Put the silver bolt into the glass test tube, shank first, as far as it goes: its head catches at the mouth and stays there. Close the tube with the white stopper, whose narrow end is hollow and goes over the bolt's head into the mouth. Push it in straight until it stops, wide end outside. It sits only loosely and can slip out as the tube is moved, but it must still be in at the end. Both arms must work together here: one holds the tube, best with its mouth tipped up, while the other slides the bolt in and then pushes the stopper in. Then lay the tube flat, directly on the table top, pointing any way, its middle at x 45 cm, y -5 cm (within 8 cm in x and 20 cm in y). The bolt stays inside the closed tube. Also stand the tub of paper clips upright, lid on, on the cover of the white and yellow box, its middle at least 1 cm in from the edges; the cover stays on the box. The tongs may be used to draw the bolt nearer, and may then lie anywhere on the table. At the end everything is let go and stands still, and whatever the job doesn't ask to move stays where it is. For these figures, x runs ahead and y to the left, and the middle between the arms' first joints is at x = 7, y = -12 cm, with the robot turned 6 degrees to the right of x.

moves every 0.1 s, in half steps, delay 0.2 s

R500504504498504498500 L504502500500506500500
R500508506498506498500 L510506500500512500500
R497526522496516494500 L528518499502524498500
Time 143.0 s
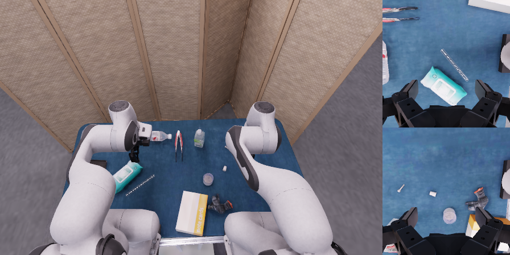C556 R563719364501600498498498400085e561634247 L437720366500600496499496400085e436633250

R494544536494522492500 L548530498502536498500
R489576564491532486495 L580552496504552498500
R488602584487540481495 L607570491504564498500
R487622606485544479477 L631588490504572498500
R489634620485546477481 L643596486504576498500
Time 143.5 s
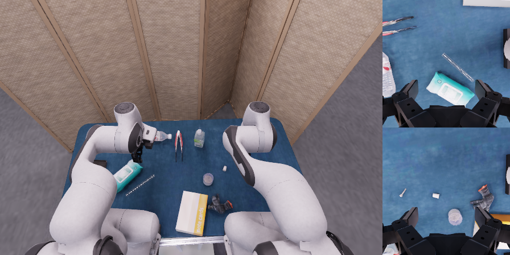C556 R561724368504600496486497401082e560632255 L443722366500600498480498402085e434633251

R488640632485546479470 L647600487504578498500
R486640637487544479480 L649602487504578498500
R486640641489544479476 L649600487502576500500
R483640643489542479486 L649600489502576500500
R483642643491542480487 L649602489502576500500
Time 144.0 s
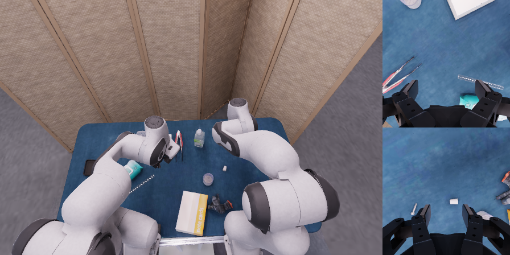C556 R559746386514598488459495409048e559627289 L469737364500600503438502422085e431630259

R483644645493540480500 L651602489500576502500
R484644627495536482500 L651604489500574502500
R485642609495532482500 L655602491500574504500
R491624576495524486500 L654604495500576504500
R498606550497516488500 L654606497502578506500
